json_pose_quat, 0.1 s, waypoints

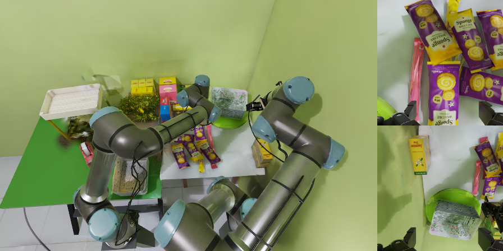R 372 -371 440, 49 -3 -87, 2 100 -3, 87. L 535 -134 117, -17 4 -98, -8 100 5, 88. Camera -135 -48 1098, 56 -1 -83, -6 -100 -2
{"right": {"position": [0.372, -0.371, 0.440], "rotation": [0.253, 0.006, 0.967, -0.016], "gripper": 0.087}, "left": {"position": [0.535, -0.134, 0.117], "rotation": [0.085, 0.041, -0.995, -0.024], "gripper": 0.088}}

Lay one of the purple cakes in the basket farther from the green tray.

{"left": {"position": [0.536, -0.133, 0.100], "rotation": [0.086, 0.040, -0.995, -0.024]}}
